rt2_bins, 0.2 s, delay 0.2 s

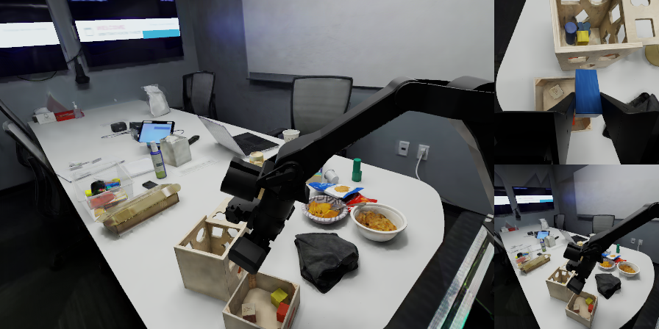R 389 252 165, 41 6 -91, 33 -94 9, 25. Camera 34 534 575, 71 -56 -42, -65 -75 -10

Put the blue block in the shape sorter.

0 137 128 133 129 124 124 220
